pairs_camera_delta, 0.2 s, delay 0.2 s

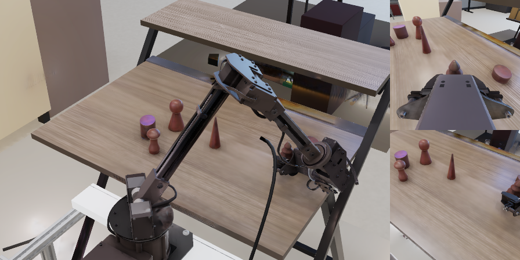R 183 58 1014, -40 -17 90, 90 -27 35, 33. Camera 680, 0 -81 -59

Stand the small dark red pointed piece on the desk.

position x=+7 y=+15 z=+3 rotation rx=+0.4 ry=+1.2 rz=+1.4 grip=-33
